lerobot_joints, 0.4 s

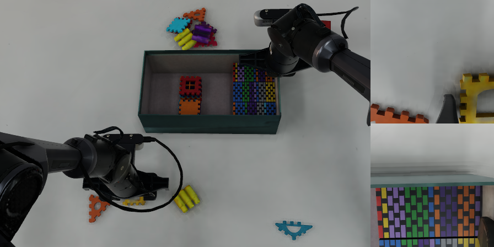R joints 30 130 -101 -13 54 38, 449 -91 77, 24 -1 -97, -1 -100 0, 2. L joints -27 104 -31 1 20 -29, 196 209 14, 0 0 -100, 2 -100 0, 60. Camera -12 24 856, 40 9 -91, 3 -100 -8
{"right_j1.pos": 30.0, "right_j2.pos": 130.1, "right_j3.pos": -101.4, "right_j4.pos": -13.4, "right_j5.pos": 53.6, "right_j6.pos": 37.8, "right_grip.pos": 2, "left_j1.pos": -26.8, "left_j2.pos": 103.8, "left_j3.pos": -30.9, "left_j4.pos": 1.4, "left_j5.pos": 20.3, "left_j6.pos": -28.9, "left_grip.pos": 60}

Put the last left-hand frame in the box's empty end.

{"right_j1.pos": 30.0, "right_j2.pos": 130.1, "right_j3.pos": -101.4, "right_j4.pos": -13.4, "right_j5.pos": 53.6, "right_j6.pos": 37.8, "right_grip.pos": 0, "left_j1.pos": -26.8, "left_j2.pos": 104.1, "left_j3.pos": -30.8, "left_j4.pos": 1.4, "left_j5.pos": 19.8, "left_j6.pos": -29.0, "left_grip.pos": 59}
